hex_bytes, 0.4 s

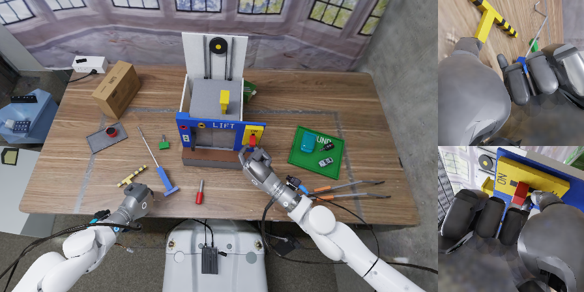R 118 681 340, 4 9 100, 88 47 -7, 0, tips -44 -157 231, -42 -162 230, -21 -141 139, -5 -146 136, 10 -156 126. L -278 825 218, -49 63 60, 77 -1 64, 32, tips -47 142 228, -47 184 227, -19 147 133, 2 149 132, 19 156 121. Camera 880, 2 90 44, 100 -2 0

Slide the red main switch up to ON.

8307E87FC800800800FFF800800800800800800800800800800800800800800800800800800800800800A53800800800800800800800800800800800800800800800
